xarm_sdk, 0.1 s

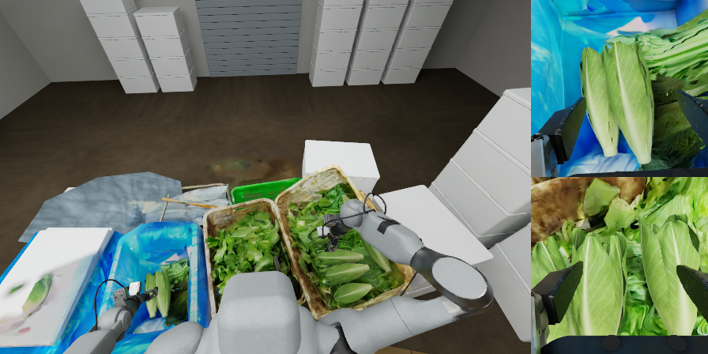R 407 -301 619, 13 14 -98, 99 -4 12, 86. L 276 547 476, 57 10 -82, 18 -98 0, 79. Camera -78 -18 1616, 68 -1 -73, -4 -100 -2
right.set_servo_cartesian([406.7, -300.6, 618.8, 173.0, -8.4, 88.6])
right.set_gripper_position(726)
left.set_servo_cartesian([276.1, 547.5, 476.4, 179.7, -35.3, 10.4])
left.set_gripper_position(669)

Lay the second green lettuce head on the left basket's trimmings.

right.set_servo_cartesian([392.4, -324.6, 617.2, 173.2, -6.9, 88.0])
right.set_gripper_position(733)
left.set_servo_cartesian([276.3, 547.4, 476.4, 179.6, -35.3, 10.4])
left.set_gripper_position(670)
